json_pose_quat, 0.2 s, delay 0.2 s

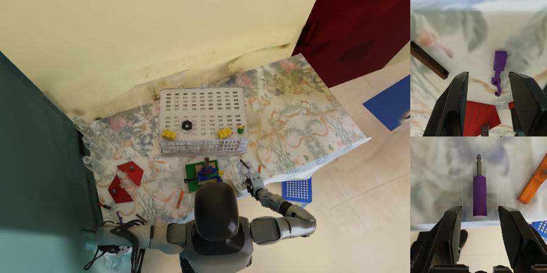R 227 -200 12, 56 15 -81, 25 -97 -1, 32. L 63 394 52, 21 2 -98, -30 95 -5, 37. Camera -43 47 1163, 43 -3 -90, -6 -100 0
{"right": {"position": [0.227, -0.200, 0.012], "rotation": [0.042, -0.945, -0.119, -0.303], "gripper": 0.032}, "left": {"position": [0.063, 0.394, 0.052], "rotation": [0.107, -0.154, 0.982, -0.008], "gripper": 0.037}}

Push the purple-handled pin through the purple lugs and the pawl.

{"right": {"position": [0.228, -0.200, 0.013], "rotation": [0.042, -0.944, -0.120, -0.304]}, "left": {"position": [0.063, 0.409, 0.059], "rotation": [0.114, -0.151, 0.982, 0.016], "gripper": 0.038}}
